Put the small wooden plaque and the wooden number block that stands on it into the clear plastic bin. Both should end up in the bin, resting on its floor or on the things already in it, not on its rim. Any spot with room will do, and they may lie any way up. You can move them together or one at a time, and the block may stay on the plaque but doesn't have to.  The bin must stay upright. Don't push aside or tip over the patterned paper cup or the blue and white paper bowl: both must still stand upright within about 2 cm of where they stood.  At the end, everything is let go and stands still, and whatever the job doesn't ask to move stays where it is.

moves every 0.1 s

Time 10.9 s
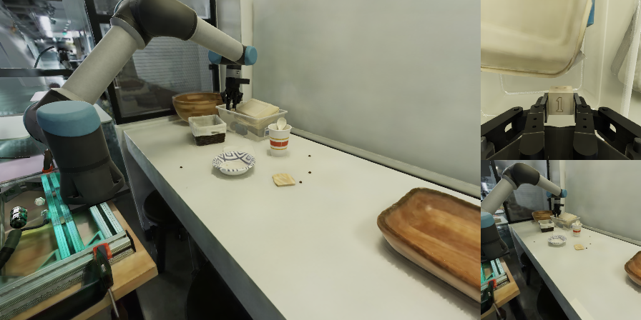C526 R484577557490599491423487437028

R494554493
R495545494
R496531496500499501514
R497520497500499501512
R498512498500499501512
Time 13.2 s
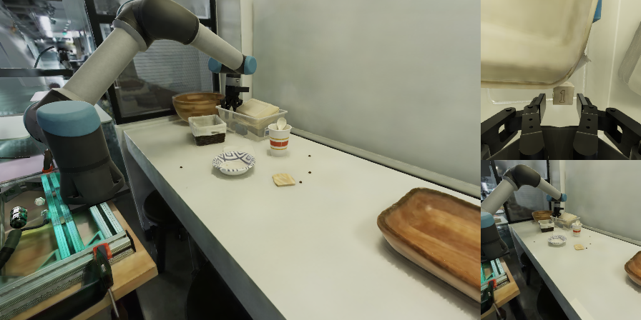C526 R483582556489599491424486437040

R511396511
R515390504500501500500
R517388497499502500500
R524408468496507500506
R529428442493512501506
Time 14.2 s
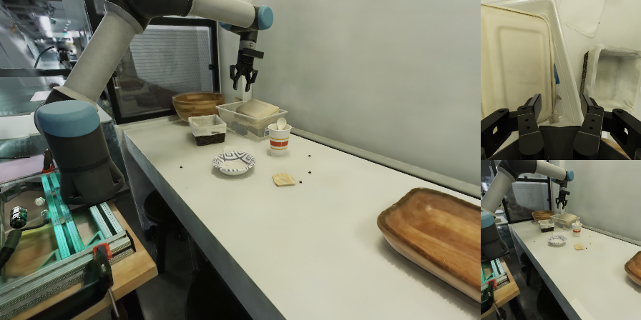C526 R498544531483597481412476459051

R534494388481535504509
R534494388480537505511
R534494388479538505510
R533494388478539505511
R533493388477540505509
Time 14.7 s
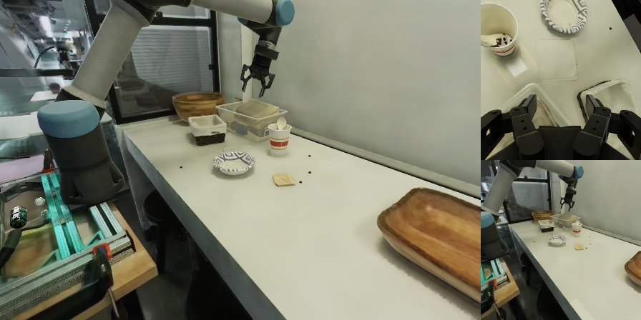C526 R509544497469590470405467500062

R533492388477541505511
R533491389476542505509
R533490389476542505511
R533489390476542505509
R534490390477541505511
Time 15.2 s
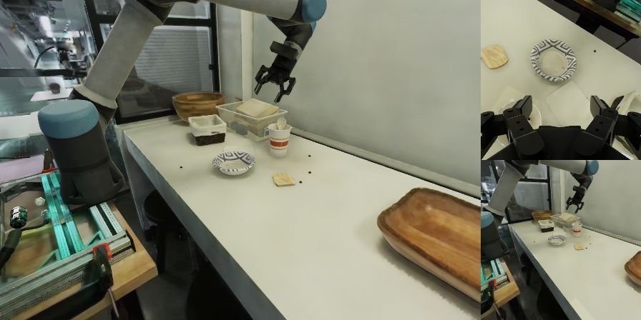C526 R520541464450580467418469547073

R534490390477541505509
R534501392478539505509
R534512394479538505507
R530536405480536505505
R526557417481535505500
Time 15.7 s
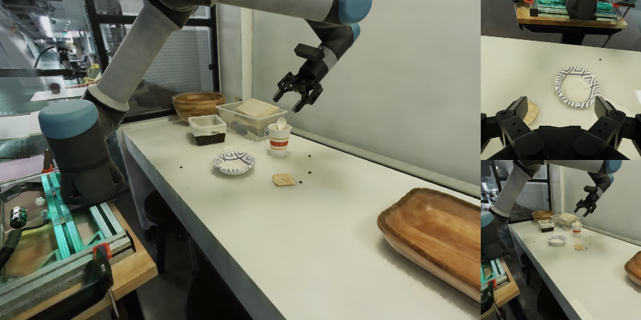C526 R531542432434570474447481582084

R520579437482532505500
R514594454483530504500
R509600469485526504500
R505600478487523503500
R502585486491516502500
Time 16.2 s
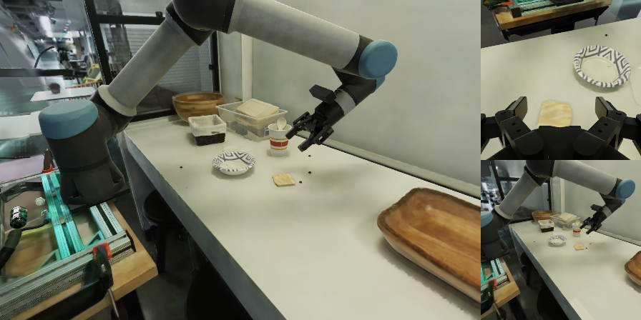C526 R537570415424563485478496597085

R501570490494511502500
R500548494497506501500
R499530497499503501500
R499517499
R498509500
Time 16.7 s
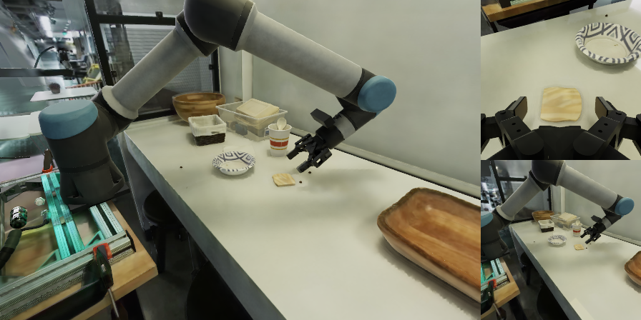C526 R537583413422562488485500599085

R498505500
R498503500
R498502500
hold
hold
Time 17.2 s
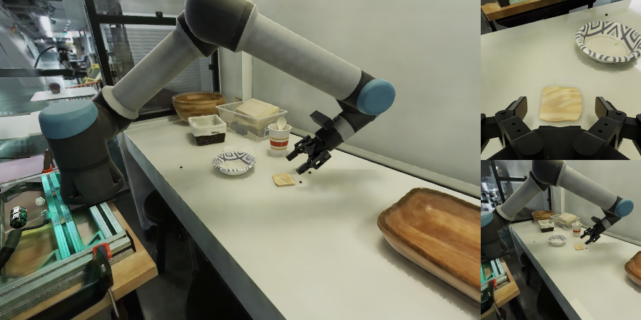C526 R537585413422562488485500599085

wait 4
R495505500
R489511499500501500500
R485519499
R483525498
R487525499
